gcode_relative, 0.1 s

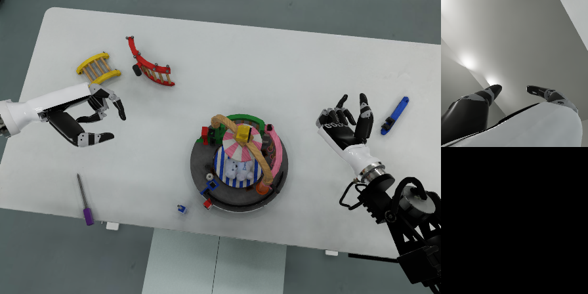R 525 -256 104, 96 -21 18, 27 57 -78, 31, tips -26 131 202, -32 180 214, -39 127 163, -60 130 156, -82 134 150. L 364 200 246, -35 -92 -19, 94 -35 -5, 30, tips 28 114 189, 30 180 200, 37 127 148, 58 132 142, 80 136 135. Camera 184 -1 773, 29 4 -96, 9 -100 -1

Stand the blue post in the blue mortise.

T1 G91 G1 X-2.2 Y-9.5 Z-15.3 A6.6 B3.0 C-2.2 S29.1
T2 G91 G1 X0.0 Y0.0 Z0.0 A0.0 B0.0 C0.0 S34.5
